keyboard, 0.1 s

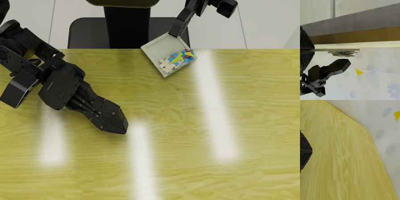R -35 544 179, 80 42 -43, -59 67 -44, 0. L 96 601 471, -51 0 -86, 0 -100 0, 4. Camera 612, 4 91 41, 100 -5 0

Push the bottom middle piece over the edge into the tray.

L> d4 s7 q4 x4
